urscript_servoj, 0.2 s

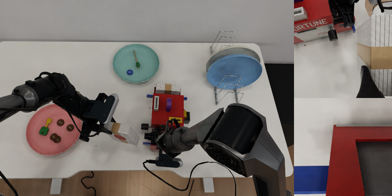R joints 53 123 -46 -83 20 -42, 253 -82 33, 40 -2 -92, 7 100 1, 34. L joints -19 98 -51 -41 53 115, 235 97 180, -15 -51 -85, -95 30 -1, 28. Camera -2 1 854, 44 -2 -90, -1 -100 2
servoj([0.9275, 2.1387, -0.8000, -1.4541, 0.3566, -0.7411]) # right
rq_move(167) # right
servoj([-0.3381, 1.7090, -0.8946, -0.7106, 0.9171, 2.0132]) # left
rq_move(184) # left

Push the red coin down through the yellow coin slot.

rq_move(199) # right
rq_move(212) # left
